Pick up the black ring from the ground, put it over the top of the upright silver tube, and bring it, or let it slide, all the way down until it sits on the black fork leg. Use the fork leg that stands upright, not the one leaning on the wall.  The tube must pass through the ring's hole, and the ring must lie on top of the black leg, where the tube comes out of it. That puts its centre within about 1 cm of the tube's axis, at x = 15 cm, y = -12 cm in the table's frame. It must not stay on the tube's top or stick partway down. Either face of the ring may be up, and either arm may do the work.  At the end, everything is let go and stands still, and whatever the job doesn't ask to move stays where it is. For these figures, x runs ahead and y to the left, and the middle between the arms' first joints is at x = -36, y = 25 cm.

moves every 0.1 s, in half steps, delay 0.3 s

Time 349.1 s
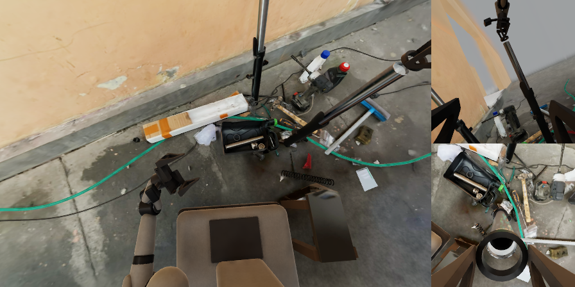C573 R615574324477594525573500569050e602540228 L488635273584454528549542423089e454647174

R502508500
R500504500
hold
hold
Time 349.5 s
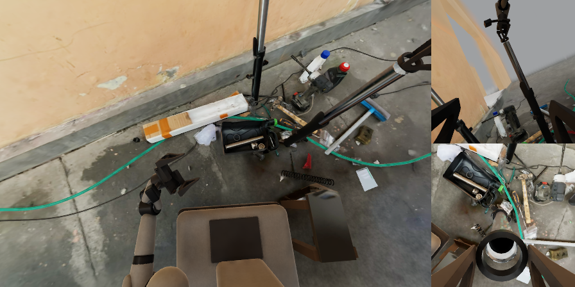C573 R614576324476594525572500569050e603540227 L488635273584454528549542423089e454647174

hold
R500504498
R498506498
R502510498
R502512498
R502514498
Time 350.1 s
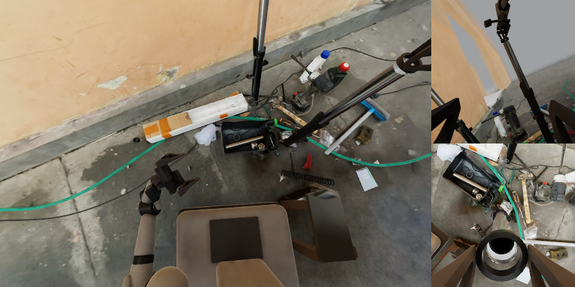C573 R614576324476594525572500569050e603541227 L488635273584454528549542423089e454647174

R502514500
R502510500
R502510498
R502512498
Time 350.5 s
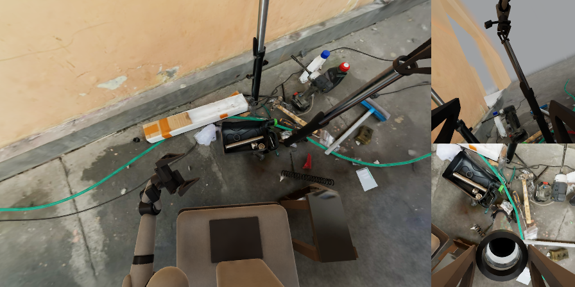C573 R614578324476594525572499569050e604541227 L488635273584454528549542423089e454647174

R502512498
R502508498
hold
hold
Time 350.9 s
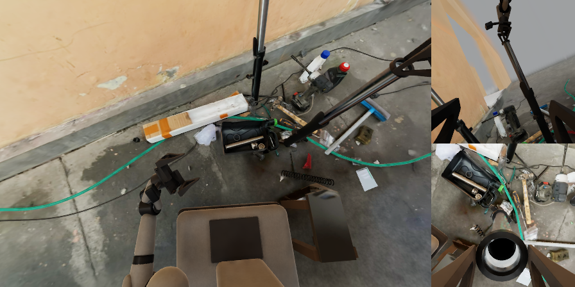C573 R614580324476594525572499569050e605542227 L488635273584454528549542423089e454647174

hold
R500504500
R500508500
R500512500
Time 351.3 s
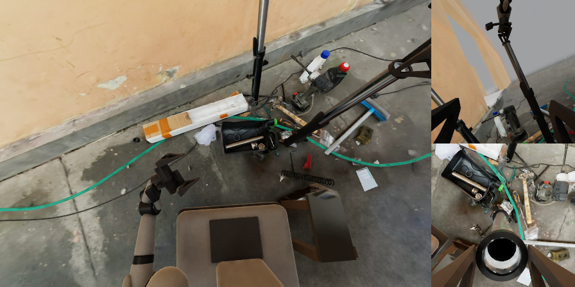C573 R614581324476594525572500569050e605542227 L488635273584454528549542423089e454647174

R502514498
R502508498500500500522
R502502498500500500522
R502500500500500500520
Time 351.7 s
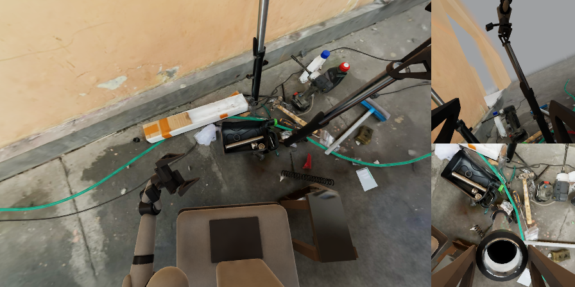C573 R614583324476594525572500569050e605542226 L488635273584454528549542423089e454647174

R500500500500500500505
hold
hold
hold
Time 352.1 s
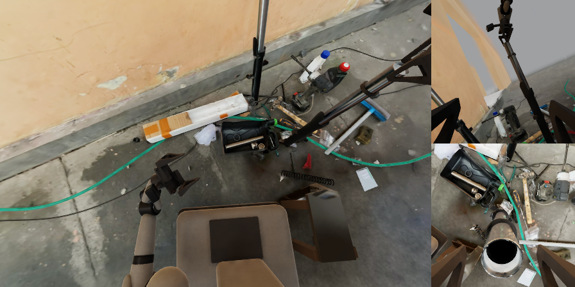C573 R615583324476594525572500569070e606542226 L488635273584454528549542423089e454647174

R498482500500500500519
R498464500500500500519
R492440494500500500512
R476416491
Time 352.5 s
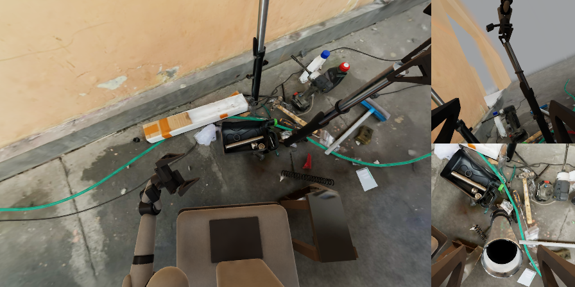C573 R615583324476594525573500569077e605542226 L488635273584454528549542423089e454647174

R463412482
R457420474
R458436470
R456454469
